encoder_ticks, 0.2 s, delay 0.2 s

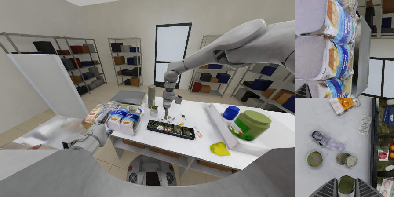R joints 25 -16 -135 -77 -108 47 -46, 278 -125 58, -9 2 -100, -96 25 9, 24. L joints 153 -18 -12 -163 -97 21 25, 121 251 187, 93 -1 -36, 36 1 93, 119. Base. Camera -227 25 568, 84 0 -54, 0 -100 -1
2336,1868,510,1173,821,2586,1526,24,3790,1842,1910,188,940,2290,2335,119,0,0,2048

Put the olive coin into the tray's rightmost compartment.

2354,1839,512,1124,837,2597,1558,21,3790,1842,1910,188,940,2290,2335,119,0,0,2048
